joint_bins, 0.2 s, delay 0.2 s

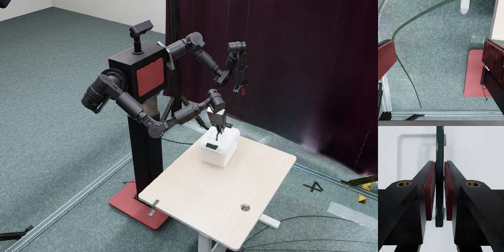R joints -30 85 73 -70 54 97 -44, 453 75 178, -6 42 -90, 99 12 0, 9. L joints 50 71 -96 -114 -47 142 -49, 383 466 193, 3 0 -100, 1 -100 0, 86. Camera 1195 -1370 1320, -46 69 -56, 83 55 0

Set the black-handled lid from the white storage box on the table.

131 127 129 127 129 131 130 0 128 128 128 128 128 128 128 255
